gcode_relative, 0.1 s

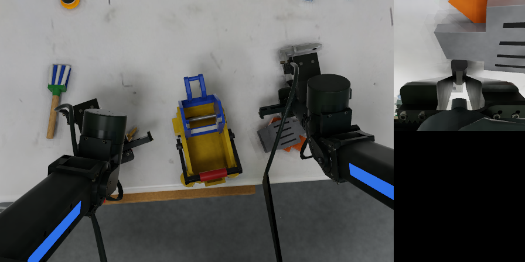R 529 -167 15, 70 9 -70, -16 99 -3, 18. L 416 201 16, 40 13 -91, -32 95 0, 16. Camera 261 33 759, 24 -1 -97, -2 -100 0

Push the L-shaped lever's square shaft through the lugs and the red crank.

T1 G91 G1 X-0.3 Y0.3 Z5.8 A-0.6 B0.2 C0.6 S0.0
T2 G91 G1 X0.2 Y-0.9 Z7.3 A-0.5 B0.1 C0.4 S0.0
